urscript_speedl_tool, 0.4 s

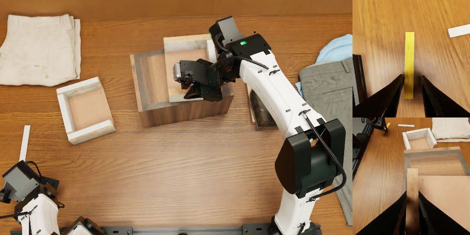R 26 725 339, -63 78 -6, -9 0 100, 18. L -405 892 88, -44 89 10, 21 -1 98, 37. Camera 907, -1 94 35, 100 1 0

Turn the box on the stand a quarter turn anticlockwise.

speedl(in_tool([0.000, -0.001, -0.005, -0.01, 0.00, -0.01]), a=5) # right
rq_move(102) # right
speedl(in_tool([0.001, -0.001, 0.000, -0.01, 0.00, 0.01]), a=5) # left
rq_move(231) # left
